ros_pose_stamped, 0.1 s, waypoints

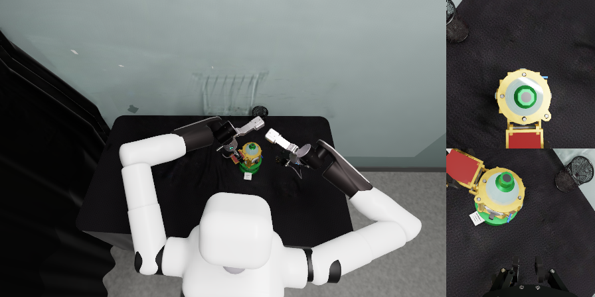R 466 -196 224, 49 25 -84, 77 -57 28, 22. L 478 -12 182, 17 -25 -95, -83 -56 0, 53. Camera -100 23 1249, 50 3 -87, 5 -100 0
right_pose: {position: {x: 0.4660, y: -0.1958, z: 0.2240}, orientation: {x: 0.840, y: 0.462, z: 0.286, w: 0.007}}
right_gripper: {position: 0.0223}
left_pose: {position: {x: 0.4780, y: -0.0122, z: 0.1820}, orientation: {x: 0.872, y: -0.464, z: 0.136, w: 0.072}}
left_gripper: {position: 0.0535}

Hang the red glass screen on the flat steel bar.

right_pose: {position: {x: 0.4655, y: -0.1960, z: 0.2232}, orientation: {x: 0.839, y: 0.462, z: 0.288, w: 0.006}}
right_gripper: {position: 0.0226}
left_pose: {position: {x: 0.4769, y: -0.0115, z: 0.1802}, orientation: {x: 0.872, y: -0.465, z: 0.136, w: 0.072}}
left_gripper: {position: 0.0129}
